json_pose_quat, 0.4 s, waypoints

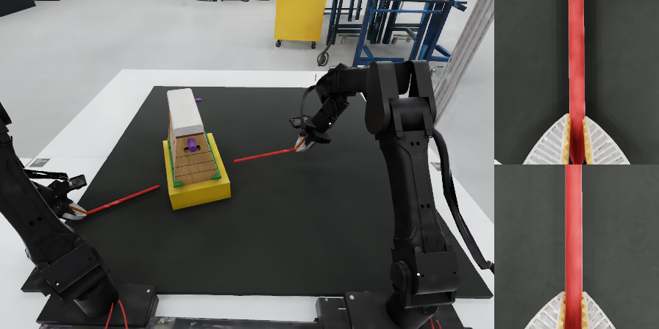R 466 -142 62, -1 49 -87, 93 32 17, 7. L 219 442 18, 32 -34 -89, -83 -56 -8, 7. Camera -208 -4 563, 76 3 -65, 4 -100 0
{"right": {"position": [0.466, -0.142, 0.062], "rotation": [0.146, -0.544, -0.801, -0.205], "gripper": 0.007}, "left": {"position": [0.219, 0.442, 0.018], "rotation": [0.077, 0.853, -0.464, 0.227], "gripper": 0.007}}

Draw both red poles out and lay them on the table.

{"right": {"position": [0.454, -0.151, 0.019], "rotation": [0.167, -0.558, -0.795, -0.167], "gripper": 0.000}, "left": {"gripper": 0.000}}
